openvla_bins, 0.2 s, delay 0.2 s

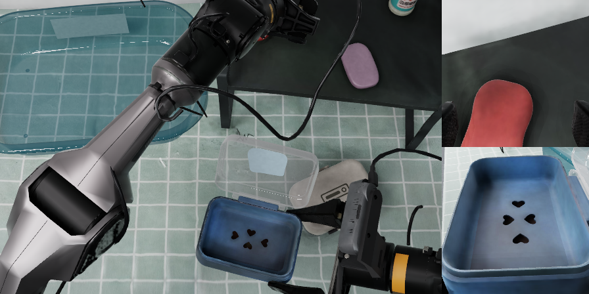R 86 131 744, -89 -8 45, 27 -89 38, 88. L 78 -205 824, 30 -32 90, 91 39 -16, 73. Camera 890, 0 -38 -93

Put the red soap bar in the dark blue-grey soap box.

128 128 128 128 128 128 121 132 124 143 128 127 126 184
